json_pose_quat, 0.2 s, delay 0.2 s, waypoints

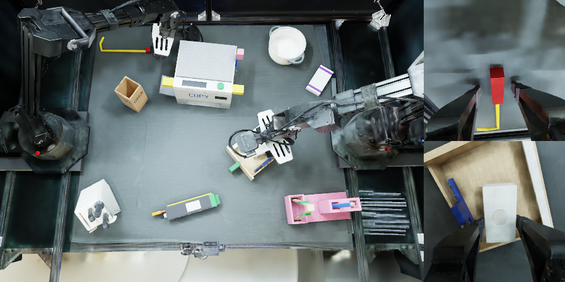R -27 -166 32, -6 17 -98, 95 32 -1, 37. L 317 178 14, 1 31 -95, -100 3 0, 37. Camera -236 -4 906, 25 0 -97, -1 -100 0
{"right": {"position": [-0.027, -0.166, 0.032], "rotation": [0.076, -0.581, -0.809, -0.051], "gripper": 0.037}, "left": {"position": [0.317, 0.178, 0.014], "rotation": [0.110, -0.689, 0.708, 0.108], "gripper": 0.037}}

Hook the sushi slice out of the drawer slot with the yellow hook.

{"right": {"position": [-0.028, -0.159, 0.054], "rotation": [0.083, -0.581, -0.807, -0.061], "gripper": 0.000}, "left": {"position": [0.317, 0.179, 0.014], "rotation": [0.110, -0.686, 0.711, 0.110], "gripper": 0.038}}
